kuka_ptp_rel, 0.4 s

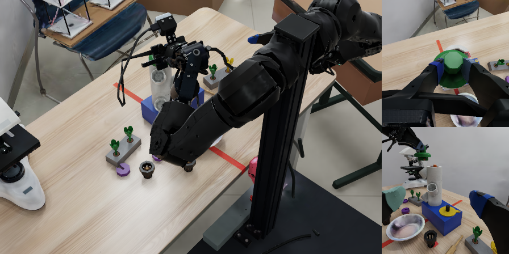R joints -18 53 -24 70 19 26 82, 230 -197 229, 69 69 24, 71 -71 1, 90. L joints -39 -32 47 121 -31 42 61, 356 40 303, 81 -29 -51, -32 -95 2, 24. Camera -372 735 1126, 45 -50 -74, -74 -67 0

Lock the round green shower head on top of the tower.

R: GRIP(90.0)
L: PTP_REL {A1 -2.04, A2 13.74, A3 -1.60, A4 -7.80, A5 16.80, A6 1.44, A7 11.59}
L: GRIP(0.0)
